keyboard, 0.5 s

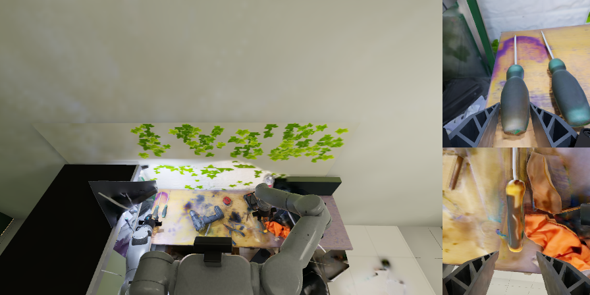R 230 1186 461, 12 97 -20, 98 -8 20, 40. L -478 1260 533, -5 57 82, 99 12 -2, 31. Camera 1277, -2 74 67, 100 3 0

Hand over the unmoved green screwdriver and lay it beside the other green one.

R> a2 f16 w13 i2 q1 j3 x1 L> z15
